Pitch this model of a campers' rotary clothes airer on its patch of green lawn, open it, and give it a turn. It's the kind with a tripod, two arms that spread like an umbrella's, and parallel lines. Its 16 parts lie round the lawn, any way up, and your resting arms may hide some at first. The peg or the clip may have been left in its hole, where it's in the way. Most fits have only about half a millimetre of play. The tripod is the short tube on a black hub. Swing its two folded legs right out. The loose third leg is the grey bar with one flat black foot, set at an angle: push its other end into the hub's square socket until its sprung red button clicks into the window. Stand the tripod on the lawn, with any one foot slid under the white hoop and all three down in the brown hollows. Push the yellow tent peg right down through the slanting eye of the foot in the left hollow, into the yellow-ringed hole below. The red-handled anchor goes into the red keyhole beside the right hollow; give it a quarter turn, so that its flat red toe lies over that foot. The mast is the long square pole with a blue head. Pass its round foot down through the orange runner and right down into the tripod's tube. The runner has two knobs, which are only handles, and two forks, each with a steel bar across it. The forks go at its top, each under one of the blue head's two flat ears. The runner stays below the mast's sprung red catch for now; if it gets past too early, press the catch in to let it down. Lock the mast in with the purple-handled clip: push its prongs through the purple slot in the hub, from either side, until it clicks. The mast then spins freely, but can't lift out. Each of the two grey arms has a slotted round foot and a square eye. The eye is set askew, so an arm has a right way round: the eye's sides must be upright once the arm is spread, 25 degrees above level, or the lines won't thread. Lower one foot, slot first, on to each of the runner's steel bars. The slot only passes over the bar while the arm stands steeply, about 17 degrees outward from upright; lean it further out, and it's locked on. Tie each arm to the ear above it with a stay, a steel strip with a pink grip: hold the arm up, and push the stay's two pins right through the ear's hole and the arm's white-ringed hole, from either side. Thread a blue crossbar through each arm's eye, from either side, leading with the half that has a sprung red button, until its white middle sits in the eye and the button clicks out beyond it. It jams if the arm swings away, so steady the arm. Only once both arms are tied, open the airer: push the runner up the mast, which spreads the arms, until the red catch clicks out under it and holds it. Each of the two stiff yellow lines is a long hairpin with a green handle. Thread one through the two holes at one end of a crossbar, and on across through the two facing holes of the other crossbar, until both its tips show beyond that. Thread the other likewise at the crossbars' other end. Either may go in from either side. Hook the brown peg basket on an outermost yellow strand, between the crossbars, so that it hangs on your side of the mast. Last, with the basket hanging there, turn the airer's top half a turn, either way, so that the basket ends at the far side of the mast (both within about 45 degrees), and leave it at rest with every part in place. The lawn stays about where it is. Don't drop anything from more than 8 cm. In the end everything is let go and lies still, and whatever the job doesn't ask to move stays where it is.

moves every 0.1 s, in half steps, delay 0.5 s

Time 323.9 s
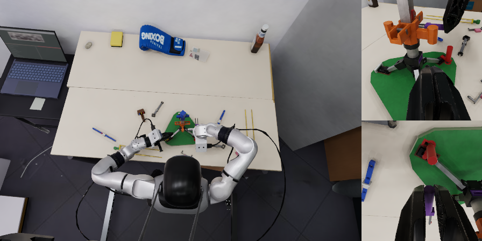C571 R523746311500598522400502492010e560681284 L495743313590526535535504406000e426712265

R474512476 L489504513497518510500
R476514475 L491502517499518510500
R483512479502502502490 L489502515498514508500
R489508485 L491500513500506506500
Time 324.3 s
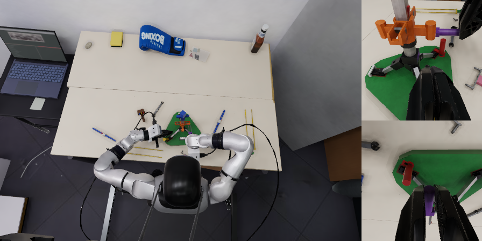C571 R515748302499597524400502491010e556680286 L494743314593532518518503402000e428713270

R488506495 L491500513500506504500
R488508501 L495498512500510504500
R484510505 L493496514500512506500
R484510507 L491496515500512508500
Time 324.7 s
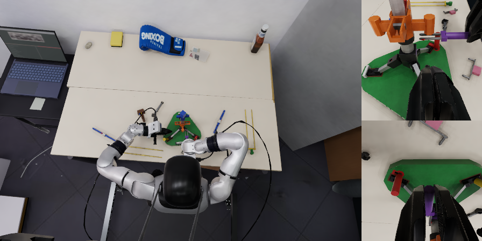C571 R512750299499597525400501491010e553681288 L493744315593537506506502400000e430713273

R484510507 L491498515498510508500
R488508507 L493498512500508504500
R492504504 L495496512
R496500502 L497494510
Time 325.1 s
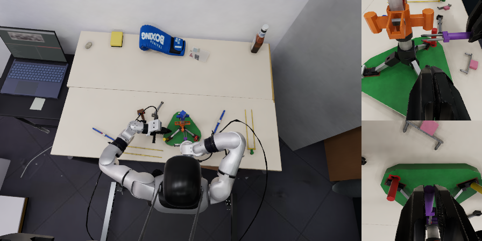C571 R510751298500597525400502492010e550682289 L493745316592540499498501400000e431714276

L499490510
L499490510
L499490510
L499490510
